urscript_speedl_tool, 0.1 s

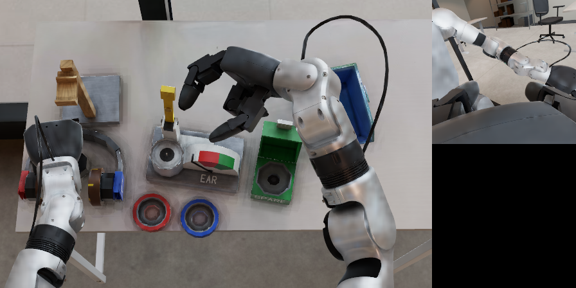R -21 753 307, -74 20 -64, -60 21 77, 54, tips -27 54 130, -29 117 127, -56 47 56. L -236 987 327, -1 100 1, 0 -1 100, 54, tips 14 46 127, 13 109 132, 44 34 51. Camera 1029, 0 94 34, 100 0 0

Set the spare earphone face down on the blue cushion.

speedl(in_tool([0.000, 0.000, 0.000, 0.00, 0.00, 0.00]), a=5) # right
rq_move(96) # right
set_thumb([0.000, 0.000, 0.000]) # right
set_index([0.000, 0.000, 0.000]) # right
set_middle([0.000, 0.000, 0.000]) # right
speedl(in_tool([-0.002, 0.004, 0.028, 0.00, 0.00, 0.00]), a=5) # left
rq_move(97) # left
set_thumb([0.000, 0.000, 0.000]) # left
set_index([0.002, 0.009, 0.001]) # left
set_middle([0.000, 0.000, 0.000]) # left
